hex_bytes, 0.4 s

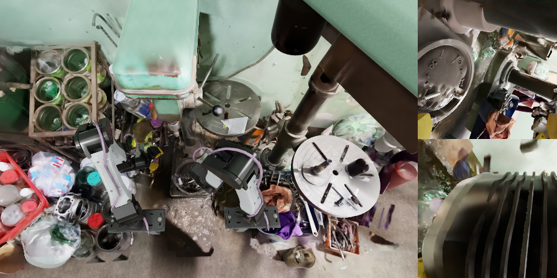R 82 947 373, 39 52 76, 49 -82 30, 66. L -236 1025 417, 73 54 43, 37 -83 41, 82. Camera 1289, 1 89 46, 100 -1 0

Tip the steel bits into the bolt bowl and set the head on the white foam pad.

5BBAB071C86D697788BE7800800800800800800203
